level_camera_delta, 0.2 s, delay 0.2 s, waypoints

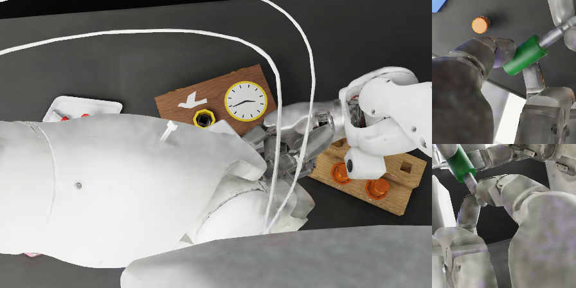R 45 651 139, -60 -13 -79, 61 -71 -35, 5, tips -41 -91 189, -40 -100 189, -22 -77 97, -3 -81 92, 17 -86 82. L 34 663 100, -23 88 42, 92 34 -20, 14, tips -40 90 191, -39 111 191, -17 81 98, 1 83 91, 21 85 83. Camera 899, 0 96 27, 100 0 0

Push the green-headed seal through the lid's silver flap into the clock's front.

R500501500501500500521t499502502i499498501r500500500 L500499501500500500486m500500500
